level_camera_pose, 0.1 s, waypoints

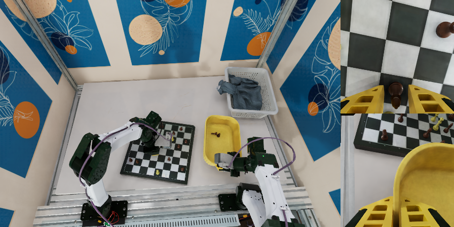R 197 850 292, -71 67 23, 10 -23 97, 5. L -88 912 393, 25 97 -2, 2 -2 -100, 22. Camera 954, -2 83 55, 100 2 0
R549713323429567523510477597005 L478728348525597498502498400022

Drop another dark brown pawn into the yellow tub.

R549712323429567523510478597000 L478727349526597500502499400021
